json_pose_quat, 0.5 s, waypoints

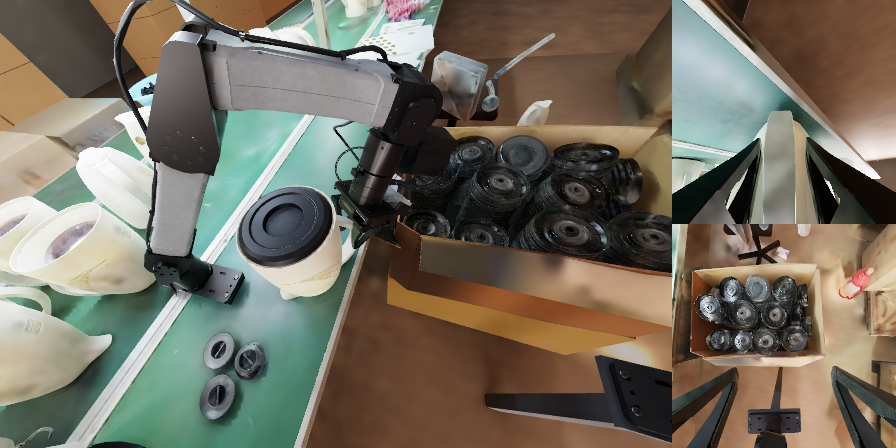R 275 -448 322, 48 0 -88, -1 -100 -1, 98. L 140 85 76, -32 31 -89, -69 -72 -1, 48. Camera -87 -17 441, 53 30 -79, 28 -94 -17
{"right": {"position": [0.275, -0.448, 0.322], "rotation": [0.002, -0.969, 0.008, -0.248], "gripper": 0.098}, "left": {"position": [0.140, 0.085, 0.076], "rotation": [0.089, -0.904, 0.360, 0.212], "gripper": 0.048}}

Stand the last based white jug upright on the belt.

{"left": {"position": [0.136, 0.093, 0.071], "rotation": [0.095, -0.901, 0.359, 0.223]}}
